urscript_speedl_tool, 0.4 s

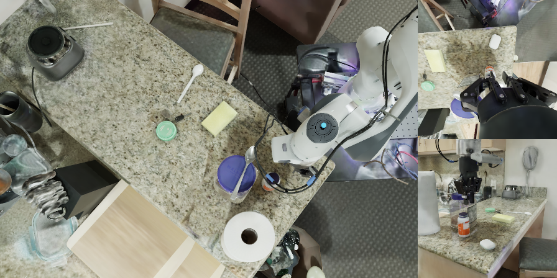R 247 1229 264, -1 100 -3, 72 -1 -69, 30. Camera 1401, 0 96 27, 100 0 0

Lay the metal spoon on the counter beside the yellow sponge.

speedl(in_tool([-0.123, -0.091, -0.110, 0.01, 0.00, -0.41]), a=5)
rq_move(168)
